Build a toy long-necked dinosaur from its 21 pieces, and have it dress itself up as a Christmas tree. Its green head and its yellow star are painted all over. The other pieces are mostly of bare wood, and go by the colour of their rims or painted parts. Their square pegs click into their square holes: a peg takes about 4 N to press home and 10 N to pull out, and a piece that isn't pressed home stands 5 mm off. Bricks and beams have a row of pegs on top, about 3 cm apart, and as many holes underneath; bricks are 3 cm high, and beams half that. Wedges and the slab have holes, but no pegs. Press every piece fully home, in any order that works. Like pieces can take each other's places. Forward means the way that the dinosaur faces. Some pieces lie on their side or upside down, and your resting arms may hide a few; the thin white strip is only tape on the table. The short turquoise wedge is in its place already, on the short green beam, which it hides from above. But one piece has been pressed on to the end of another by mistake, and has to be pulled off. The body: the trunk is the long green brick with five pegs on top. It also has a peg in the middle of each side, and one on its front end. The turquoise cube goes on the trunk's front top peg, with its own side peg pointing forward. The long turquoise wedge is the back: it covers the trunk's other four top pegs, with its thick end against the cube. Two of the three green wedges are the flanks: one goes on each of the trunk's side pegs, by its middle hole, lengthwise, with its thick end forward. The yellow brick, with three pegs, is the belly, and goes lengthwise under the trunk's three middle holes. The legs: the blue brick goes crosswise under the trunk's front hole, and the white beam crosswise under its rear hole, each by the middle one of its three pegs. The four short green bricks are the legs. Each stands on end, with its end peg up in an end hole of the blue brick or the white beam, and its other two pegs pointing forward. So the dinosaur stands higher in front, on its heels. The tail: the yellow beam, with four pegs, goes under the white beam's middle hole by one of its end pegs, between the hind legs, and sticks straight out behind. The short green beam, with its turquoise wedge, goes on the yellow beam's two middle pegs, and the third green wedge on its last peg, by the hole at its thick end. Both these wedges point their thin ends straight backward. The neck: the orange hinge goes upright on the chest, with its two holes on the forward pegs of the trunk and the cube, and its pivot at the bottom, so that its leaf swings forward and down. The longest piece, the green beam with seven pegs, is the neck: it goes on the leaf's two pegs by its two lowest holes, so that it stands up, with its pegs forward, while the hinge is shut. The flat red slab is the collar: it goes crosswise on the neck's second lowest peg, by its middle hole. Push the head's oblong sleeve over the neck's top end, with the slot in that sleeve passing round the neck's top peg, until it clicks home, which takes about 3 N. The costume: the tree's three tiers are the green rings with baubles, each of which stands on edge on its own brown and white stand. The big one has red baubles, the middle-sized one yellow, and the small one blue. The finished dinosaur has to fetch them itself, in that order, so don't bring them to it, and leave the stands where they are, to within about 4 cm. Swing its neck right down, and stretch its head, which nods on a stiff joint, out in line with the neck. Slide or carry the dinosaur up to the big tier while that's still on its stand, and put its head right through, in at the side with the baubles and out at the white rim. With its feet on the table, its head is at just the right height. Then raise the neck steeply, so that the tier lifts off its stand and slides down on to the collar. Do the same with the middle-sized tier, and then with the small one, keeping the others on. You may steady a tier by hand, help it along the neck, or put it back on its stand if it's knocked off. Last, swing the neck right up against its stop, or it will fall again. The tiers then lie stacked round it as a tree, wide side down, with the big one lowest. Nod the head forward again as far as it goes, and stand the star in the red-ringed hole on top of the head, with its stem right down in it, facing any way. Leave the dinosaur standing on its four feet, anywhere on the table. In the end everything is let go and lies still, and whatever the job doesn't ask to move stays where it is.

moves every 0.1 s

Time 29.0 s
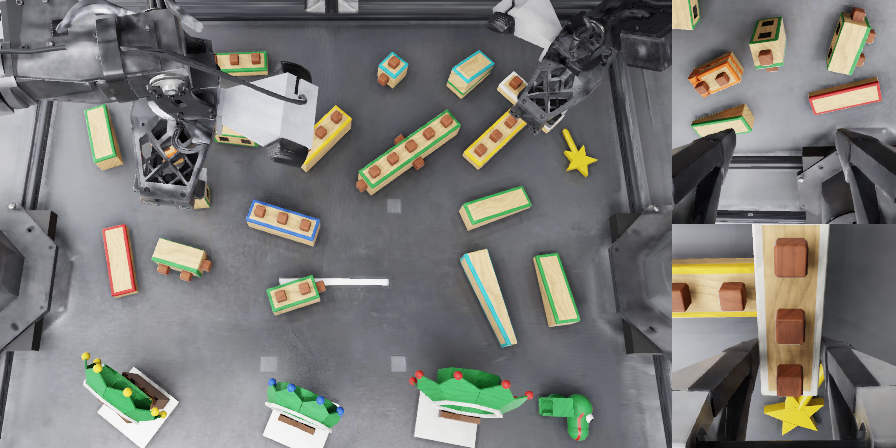C573 R572692348500600501572500569031 L460644313482598508491507401056

R500504500
R500502499
hold
hold
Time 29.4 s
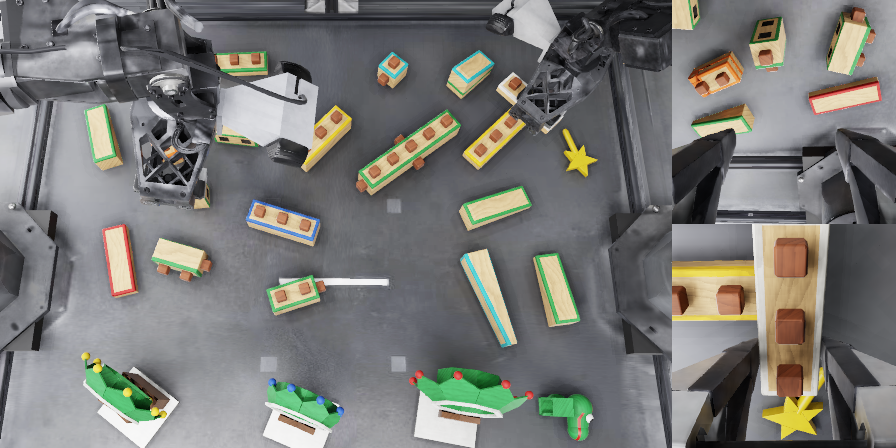C573 R572693348499600501572500570031 L460644313482598508491507401056

hold
hold
hold
hold
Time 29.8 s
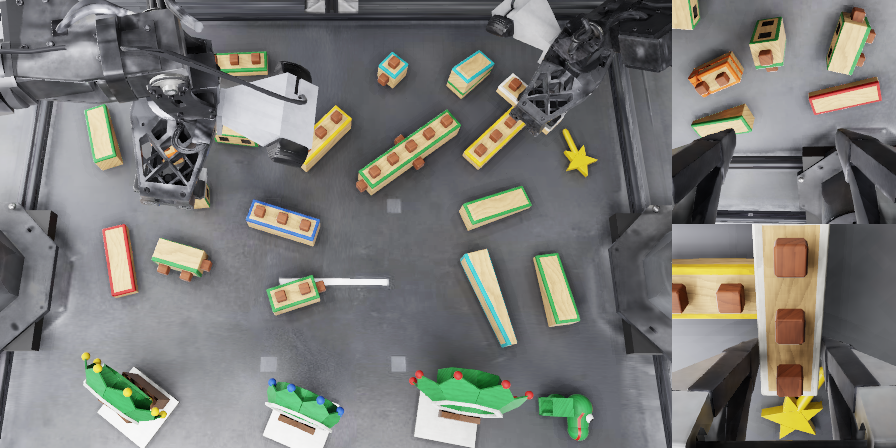C573 R572693348500600500571500570031 L460644313482598508491507401056

R499496500
R499493500
R498495501
R497496503
R497497504
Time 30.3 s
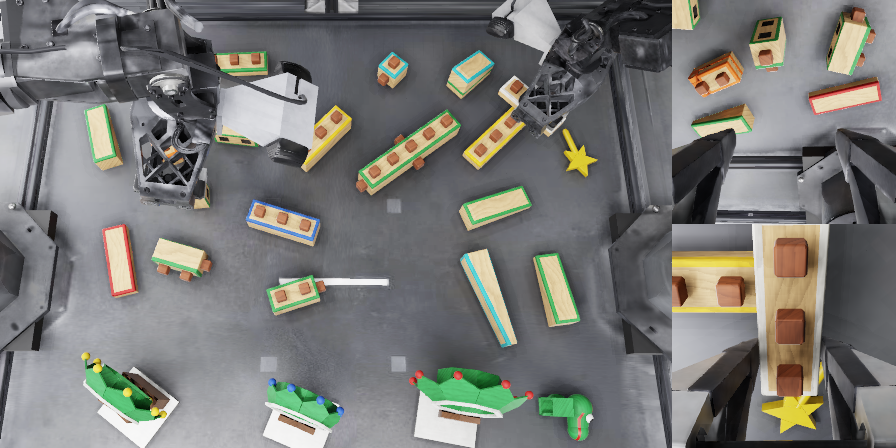C573 R573693347501600499571500570031 L460644313482598508491507401056

R497498504
R497498503
R497498502
R498498502
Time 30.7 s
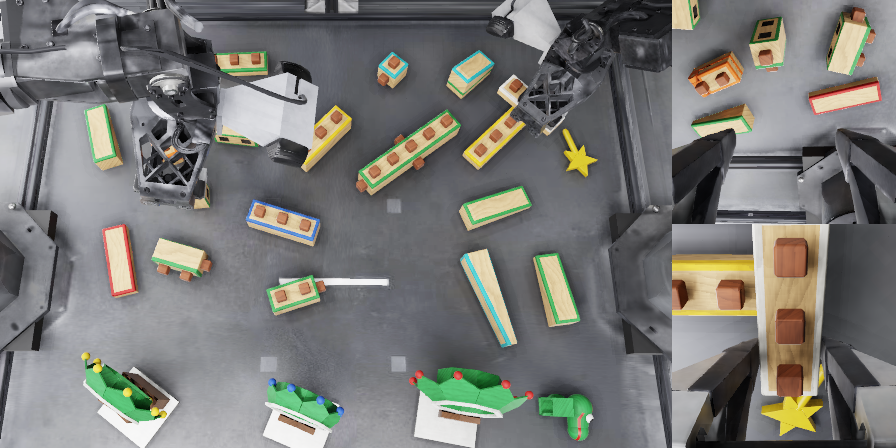C573 R572693347500600500571500570031 L460644313482598508491507401056

R498498502
R498498502
R498498502
R498498502
R498498502
R498498502
R499498502
R499499501
hold
hold
R499500500
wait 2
R499501501
R499502500
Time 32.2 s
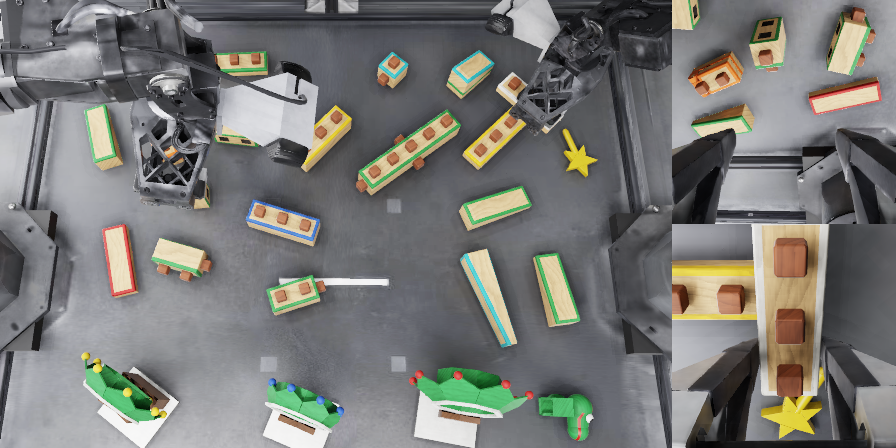C573 R572693348499600501571500570031 L460644313482598508491507401056

R499503500
R500503500
R500504499
R501505499
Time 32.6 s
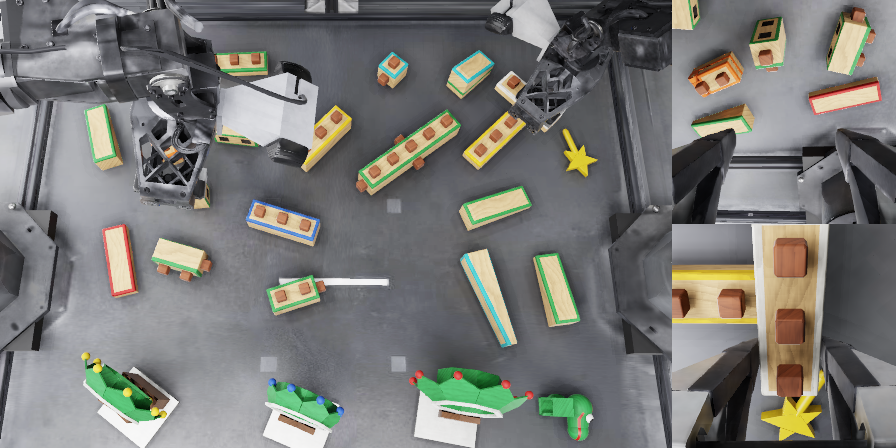C573 R572693348499600501571500570031 L460644313482598508491507401056

R501506498
R501505498
R501505497
R502504497
R502504497
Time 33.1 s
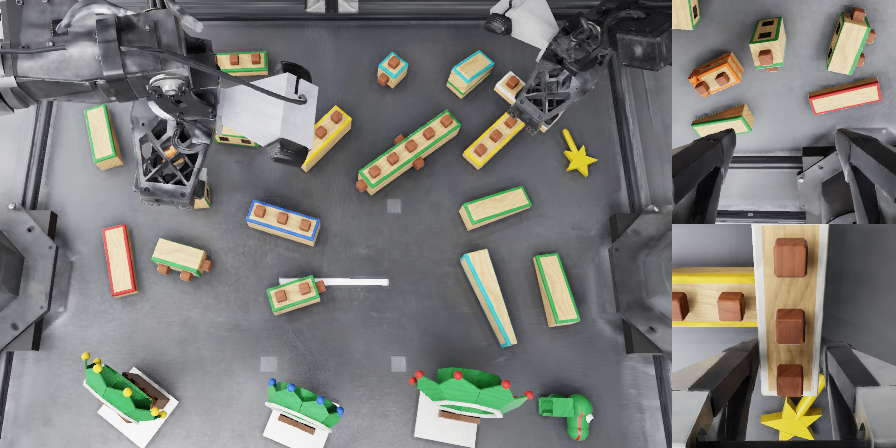C573 R571693349499600501571500570031 L460644313482598508491507401056

R501503498
R501503497
R501503498
R502503498
R501503498
R501497498
R501491498
R502495498500501499490
R501498500502501500490
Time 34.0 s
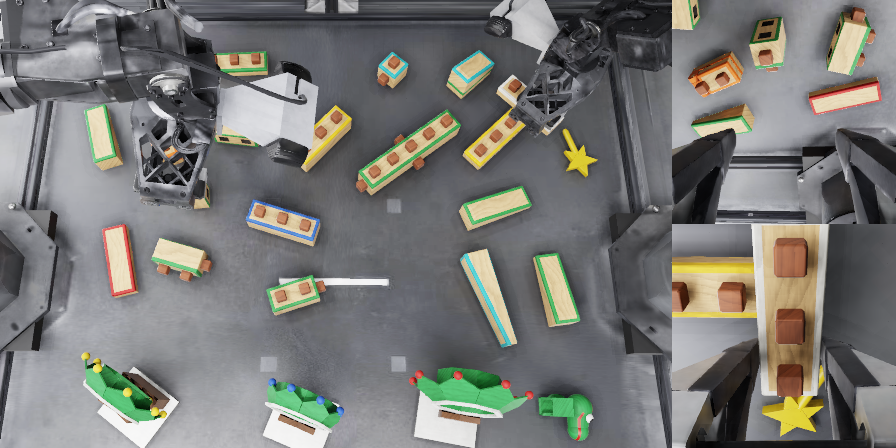C573 R572693347501600500571500570031 L460644313482598508491507401056

R500498502503501501490
R500498500
R501497499
R501497499
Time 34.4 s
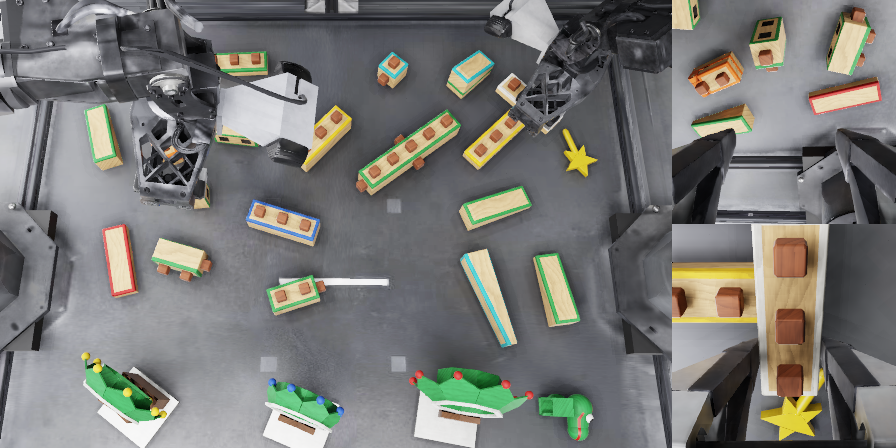C573 R572693348500600501571499570031 L460644313482598508491507401056

R501497499
R500497499
R500498500
hold
